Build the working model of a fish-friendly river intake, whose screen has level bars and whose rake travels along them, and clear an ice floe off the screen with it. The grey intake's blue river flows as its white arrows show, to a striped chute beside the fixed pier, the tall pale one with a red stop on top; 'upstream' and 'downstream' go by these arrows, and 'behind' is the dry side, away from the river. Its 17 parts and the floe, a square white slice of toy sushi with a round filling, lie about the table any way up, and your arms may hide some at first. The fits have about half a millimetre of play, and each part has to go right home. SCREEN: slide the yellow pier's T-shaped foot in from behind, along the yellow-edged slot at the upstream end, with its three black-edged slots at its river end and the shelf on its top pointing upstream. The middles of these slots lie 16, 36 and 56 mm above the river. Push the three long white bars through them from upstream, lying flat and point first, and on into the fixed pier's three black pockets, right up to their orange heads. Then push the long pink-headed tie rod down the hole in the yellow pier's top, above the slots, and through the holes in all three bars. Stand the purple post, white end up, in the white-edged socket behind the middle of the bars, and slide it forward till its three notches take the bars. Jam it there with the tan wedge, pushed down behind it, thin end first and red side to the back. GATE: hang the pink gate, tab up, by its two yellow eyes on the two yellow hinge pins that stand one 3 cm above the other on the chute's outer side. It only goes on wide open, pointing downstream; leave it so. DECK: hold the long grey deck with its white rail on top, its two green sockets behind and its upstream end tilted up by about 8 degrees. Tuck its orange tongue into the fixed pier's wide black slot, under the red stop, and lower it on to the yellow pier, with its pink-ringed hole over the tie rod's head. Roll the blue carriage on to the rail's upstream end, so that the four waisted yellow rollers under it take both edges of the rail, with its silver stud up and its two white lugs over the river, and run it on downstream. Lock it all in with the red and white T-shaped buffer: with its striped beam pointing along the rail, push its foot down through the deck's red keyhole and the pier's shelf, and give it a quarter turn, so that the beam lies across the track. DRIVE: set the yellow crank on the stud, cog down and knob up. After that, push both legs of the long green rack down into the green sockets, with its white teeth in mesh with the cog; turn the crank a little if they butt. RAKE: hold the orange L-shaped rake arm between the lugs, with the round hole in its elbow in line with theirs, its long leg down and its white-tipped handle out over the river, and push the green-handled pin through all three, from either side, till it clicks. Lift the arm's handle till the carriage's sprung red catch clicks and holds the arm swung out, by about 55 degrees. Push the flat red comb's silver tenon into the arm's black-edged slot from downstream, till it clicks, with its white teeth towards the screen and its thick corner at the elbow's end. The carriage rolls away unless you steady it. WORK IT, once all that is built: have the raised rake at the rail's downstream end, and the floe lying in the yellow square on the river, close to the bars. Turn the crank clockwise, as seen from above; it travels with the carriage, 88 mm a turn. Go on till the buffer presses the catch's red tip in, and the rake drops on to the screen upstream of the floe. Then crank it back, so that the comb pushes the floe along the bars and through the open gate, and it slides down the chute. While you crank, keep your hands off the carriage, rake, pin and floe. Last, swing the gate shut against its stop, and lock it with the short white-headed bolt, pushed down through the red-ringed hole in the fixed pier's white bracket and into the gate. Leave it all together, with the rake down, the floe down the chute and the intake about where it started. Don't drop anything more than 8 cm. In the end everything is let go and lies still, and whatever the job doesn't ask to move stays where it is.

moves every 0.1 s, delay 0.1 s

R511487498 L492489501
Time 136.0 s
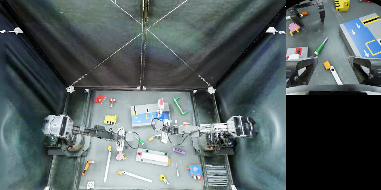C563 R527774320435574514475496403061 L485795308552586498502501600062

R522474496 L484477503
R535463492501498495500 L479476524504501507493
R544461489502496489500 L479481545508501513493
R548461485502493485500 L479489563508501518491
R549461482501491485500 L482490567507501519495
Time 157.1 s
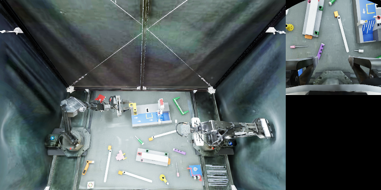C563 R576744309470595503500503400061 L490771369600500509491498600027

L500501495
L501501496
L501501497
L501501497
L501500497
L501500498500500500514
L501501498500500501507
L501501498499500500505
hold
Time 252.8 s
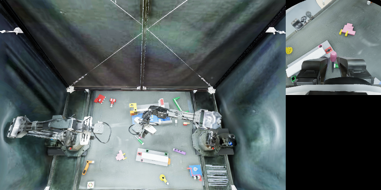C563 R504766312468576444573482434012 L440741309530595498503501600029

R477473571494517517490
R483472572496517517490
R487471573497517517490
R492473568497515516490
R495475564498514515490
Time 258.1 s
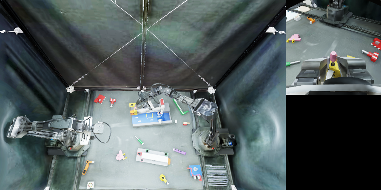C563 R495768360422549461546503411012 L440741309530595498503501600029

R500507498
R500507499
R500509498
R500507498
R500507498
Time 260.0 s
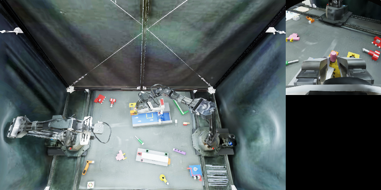C563 R495772360421547461545503411012 L440741309530595498503501600029

R502505498
R502504499
R502506499
R502506498
R502505498
R502506498
R502505498
R500500500500500500490
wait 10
R501501500500500500514
R500501500500500500509
R501501500500500500507
R501501498
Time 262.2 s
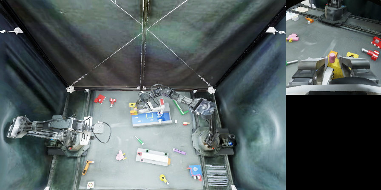C563 R495771361420547462544503410020 L440741309530595498503501600029

R501501498
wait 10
R506492502
R513484506
R521477511
R526467518
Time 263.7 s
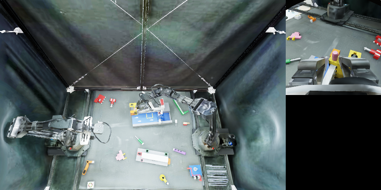C563 R498771360422548460546502411020 L440741309530595498503501600029

R529473500496501494508
R530485478490500487508
R524499452487499480511
R518508438487498477508
R517514429488498474509
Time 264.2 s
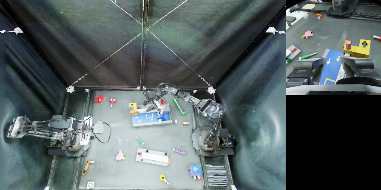C563 R511768354431557455543482412030 L440741309530595498503501600029

R519516429489499472505
R525516433492500471500
R529517436494501471500
R534517439498502471500
R538518441500503470500
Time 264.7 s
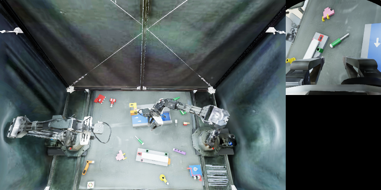C563 R523777324462574445526452417036 L440741309530595498503501600029

R543518445504505470500
R547518448507506470500
R552518454511507471500
R555518459514507472500
R558518468519508475500
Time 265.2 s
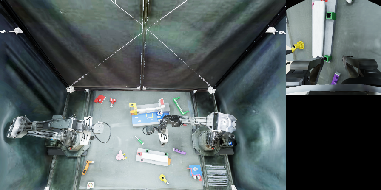C563 R545786301498589454492454412036 L440741309530595498503501600029

R560518475522509477500
R555515484523508482500
R550513491523508486500
R536509497519506492500
R527507500515504496500
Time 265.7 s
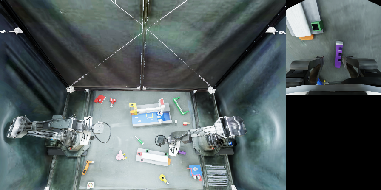C563 R570792292523596483468491406036 L440741309530595498503501600029

R513504501509502498500
R504502501504501500500
hold
hold
R498501500
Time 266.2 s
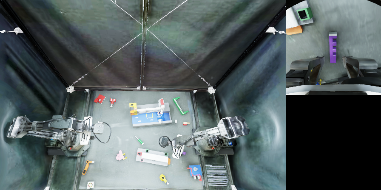C563 R576794292525597492466501406036 L440741309530595498503501600029

hold
hold
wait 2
R501508498
R501514498
R501517498
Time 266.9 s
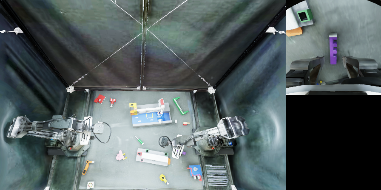C563 R575795292524597492465501406036 L440741309530595498503501600029

R502516498
R502510498
R503508498
R503508499
R503508499
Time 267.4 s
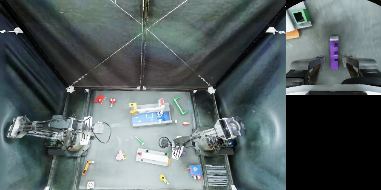C563 R575800291524597492465501406036 L440741309530595498503501600029

R503508499
R503509499
R503509499
R502506499
R502503499
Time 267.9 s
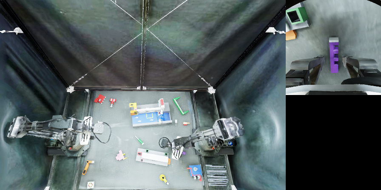C563 R576803291524597492464501407036 L440741309530595498503501600029

R502502499
R502501499
R501501500
hold
hold
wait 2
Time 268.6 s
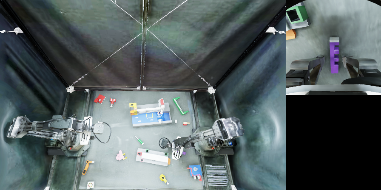C563 R576803291524597492465501406036 L440741309530595498503501600029

hold
R500501500500501500464
R500500500500501500464
R500500500500501500476
R500500500500501500485
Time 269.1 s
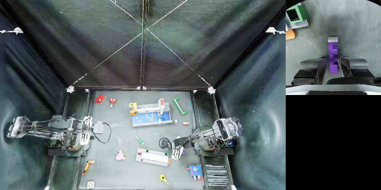C563 R576804291524597492465501406016 L440741309530595498503501600029

R500500500500501500485
R500500501500500500485
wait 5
R500489500 L510493499498500502500
R499478499 L520488498496500504500
R482476508505497500490 L538480499492500506500
R465480517510494500490 L552475500488500507500
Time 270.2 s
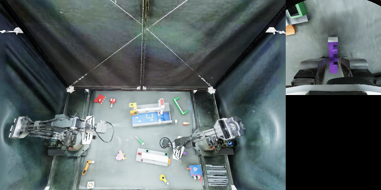C563 R577800291526596493466503406016 L444739309527596495502504600029

R452482526516493499490 L562478506486500507500
R447482530519492498490 L565481510486500506500
R441479536522493499490 L565487516486500504495
R437477539525494500490 L563491520485501502495
R434472541528497501490 L561499526485501501500
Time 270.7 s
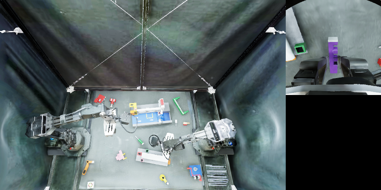C563 R558793304529593521476528407016 L471733314516596476500524597026

R434469542529498502490 L559503530485502500500
R435465541530501504490 L554510534485502498500
R437461540532502505490 L550514535486502497500
R443459536531504507490 L545523535487502496500
R449458532530506508490 L541528533487502495500
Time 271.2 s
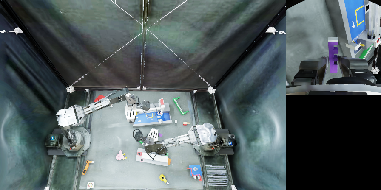C563 R532782321528576559476565428016 L496741330514588455500545589025

R461464523524506509490 L529533517490502495500
R471469516519505508490 L520537502494501495500
R482478508511502507490 L511529490498501495500
R490484504506501505490 L505524484499502497500
R494488501502501504490 L502509485499502498500
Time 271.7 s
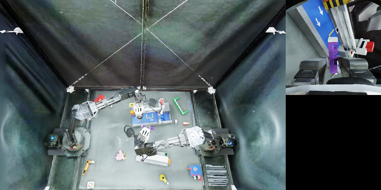C563 R520773329528559576469580449016 L506759337517583446501554584025

R494489500502501504490 L501499488499502498500
R495490500501500504490 L500492492500502497500
R495490500501500504490 L500491493500502497500
R496490500501500504490 L500490492500502497500
R497492499501500503490 L500490493500502498500
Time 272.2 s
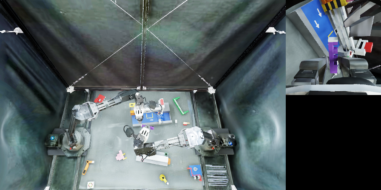C563 R519772329528558576468581451016 L506763336516583446501555584025

R499494499 L500489493
R499494499 L500489495
R499496498 L500491498
R500497499 L500495500
L501497500
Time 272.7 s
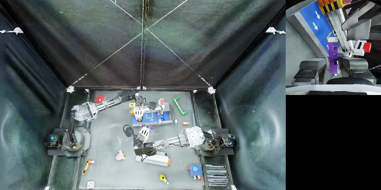C563 R518771329527558577466580451016 L506761334516582446503555584025

hold
hold
hold
hold
hold
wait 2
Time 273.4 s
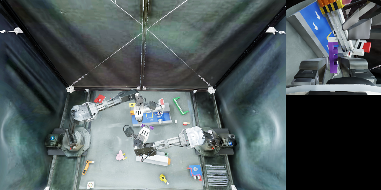C563 R518770329527558577466580451016 L506760334517582446504554584025

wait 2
L499504498500500499500
L498508496500499498500
L499512493
L500513493
L500512492
L499510494
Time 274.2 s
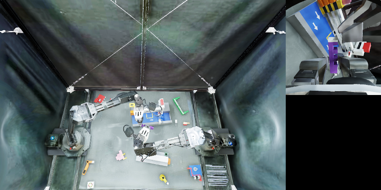C563 R518770329527558577466580451016 L507762333519582447504554584025

L499510494
L499510494
L499512494
L499511493
L498510495
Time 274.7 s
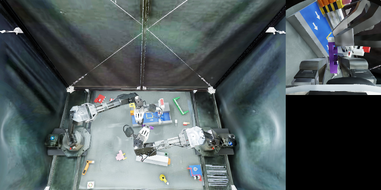C563 R518770329527558577466580451016 L508765331520582447504554584025

L498508496
L497506498
L497506498
L497506498
L498506498
L498504498
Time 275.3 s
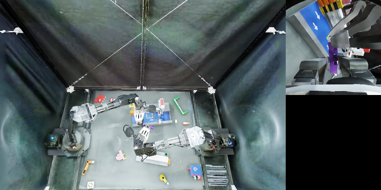C563 R518770329527558577466580451016 L507766330519582446504554584025

L499503499
L500502500
hold
hold
L499502500
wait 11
L500500500500500500476
L501500500500500500476
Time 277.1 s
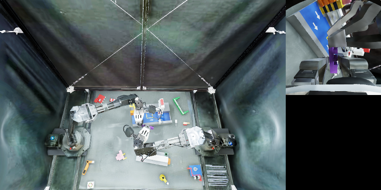C563 R518770329527558577466580451016 L507767330519582446504554584019

L501500500500500500488
L500500500500500500490
L500500500500500500490
L500500500500500500490
L501500500
L500500500
hold
hold
L500500501
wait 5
R500500500500500500514
R500500501500500500509
R500500500500500500507
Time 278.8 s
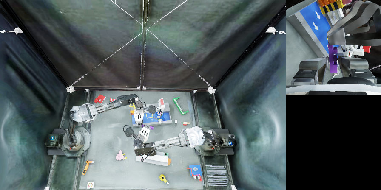C563 R518770329527558577466580451020 L507767330518582446504555584011

L501498500
L501498500
L501498500
R497494492
R494488485
R499479483494498501500
R506475485490497500500
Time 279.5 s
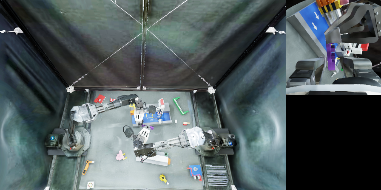C563 R518767327527558577466580451024 L507767330518582446504555584011

R523466492482494502500
R537461497477492503500
R547462498474490505500
R552468498474489505500
R554475494475488506500
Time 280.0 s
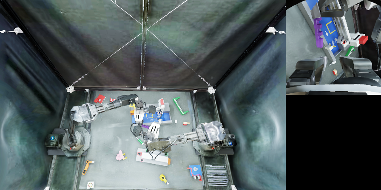C563 R531752323516579559471561426024 L507767330518582446504555584011

R554480490476487508500
R555487486477486509500 L500502504506506499490
R554492483478486510500 L499507510511512499490
R552498479479486512500 L499510517519520499490
R550503477480485513500 L499514522524526500490
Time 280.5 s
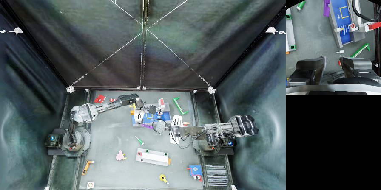C563 R557742318494595530483528406024 L507767332515586452512547588011

R542507477483486513500 L501511527527529501490
R535510478486488512500 L503509530527529502490
R524511482489491508500 L504504533527529504490
R516511485492493505500 L505501534528529505490
R505509491495496501500 L507495533527526505490
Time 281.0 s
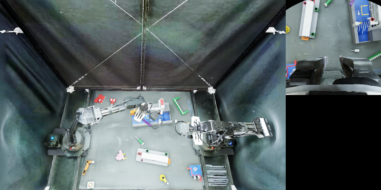C563 R575742310470595507497506400024 L507770343500599486552512585011

R498508495497498499500 L508492531525524506490
R495508497498499497500 L509487530524523507490
R494507498499499497500 L509485530524522508490
R494507499499499497500 L509482526523519509490
R494507499499499497500 L509481523522517509490
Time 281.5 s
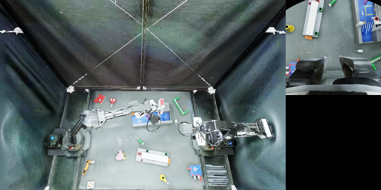C563 R577743309468595503499503400024 L510765355493597523580491560011

R496506499 L508482519520514508490
R498504499 L508483516518512507490
R498502499 L506483514516510507490
L505485512514509507490
L506484512514508507490
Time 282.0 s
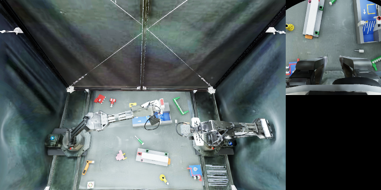C563 R575744309470595503500503400024 L513758362491587549591488538011

L506483511515508508490
L508477511520510510490
L510471511524511512490
L513475509528512515490
L515481506531512517490
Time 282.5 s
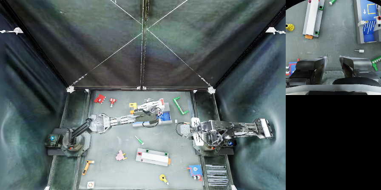C563 R575744309470595503500503400024 L516749368489569572598494521011

L510507503521508512490
L504531501511503506490
L498539501504501503490
L496537503502500503490
L495533502
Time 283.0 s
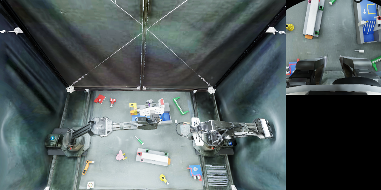C563 R575744309470595503500503400024 L519755368490552585599501511011

L494533501
L495531501
L497528501
L498518501
L499510501
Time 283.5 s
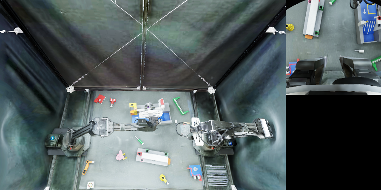C563 R575744309470595503500503400024 L518767368489552585599502512011

L498505502
L498503502
L498503502
L498503502
L499503501
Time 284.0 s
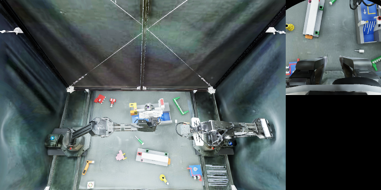C563 R575744309470595503500503400024 L518768368489551585599502511011

L499502501
hold
hold
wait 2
L501501498501500499490
L501502498503500498490
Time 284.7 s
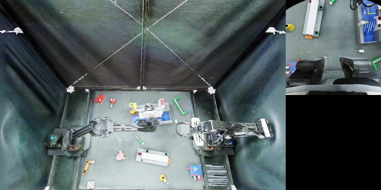C563 R575744309470595503500503400024 L517769368489550586599503512011

L502503498
L502503497
L502502497
hold
hold
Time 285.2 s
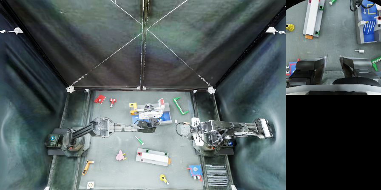C563 R575744309470595503500503400024 L518770368489548587599501512011

hold
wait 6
L500502500
L501503500
L500504499
L500505499
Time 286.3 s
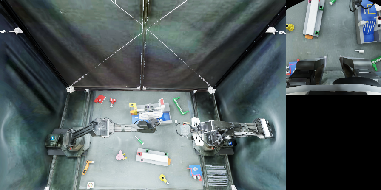C563 R575744309470595503500503400024 L518771368490548587599501512011

L500507499
L501508500
L500500500
L500500500
L500498499
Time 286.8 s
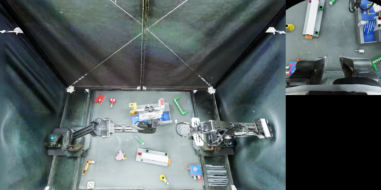C563 R575744309470595503500503400024 L518772368489548587599501512011

L500498499
L500500499
L500503500
L500505499
L500507500
L501507499
L500507500
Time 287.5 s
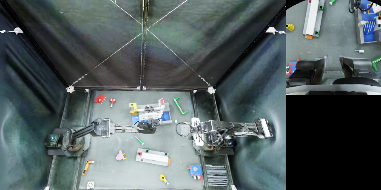C563 R575744309470595503500503400024 L518774368489548587599501512011

L500507500
L500508500
L500507500
L500507500
L501506500
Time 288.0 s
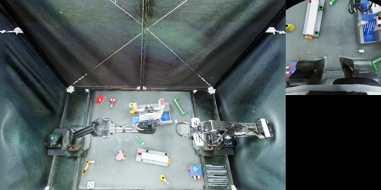C563 R575744309470595503500503400024 L518775368490547588599500512011

L500507500
L500500500500500500490
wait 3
L500500498
L500500497499500500490
L500500495
L500500494
L501500492
L501500491
L501500491
L501500491
L501500492
